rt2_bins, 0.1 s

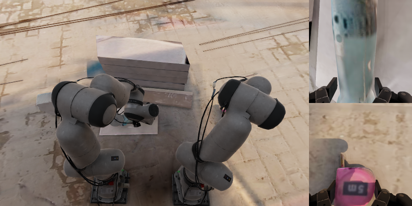R 422 -537 18, 32 11 -94, 34 -94 0, 68. L 358 149 41, 24 47 -85, -85 -33 -42, 70. Camera -140 -28 1172, 48 1 -88, 2 -100 0

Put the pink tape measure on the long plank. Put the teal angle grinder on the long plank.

0 128 128 138 128 128 128 175 131 129 140 129 126 127 169
